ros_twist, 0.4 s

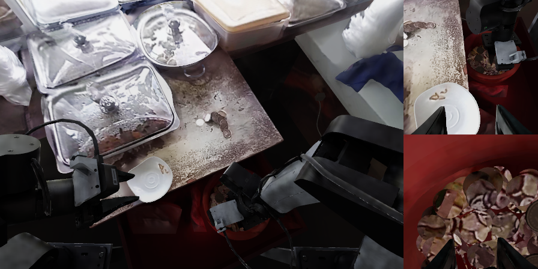R 124 -93 -116, -9 22 -97, 91 42 1, 34. L 140 142 140, 27 -77 -58, -94 -34 1, 42. Camera 56 -2 566, 42 1 -91, 2 -100 -1

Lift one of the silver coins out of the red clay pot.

right_twist: {linear: {x: -0.001, y: -0.001, z: -0.001}, angular: {x: 0.00, y: -0.01, z: 0.01}}
right_gripper: {position: 0.033}
left_twist: {linear: {x: 0.000, y: 0.000, z: 0.000}, angular: {x: 0.00, y: 0.00, z: 0.00}}
left_gripper: {position: 0.041}
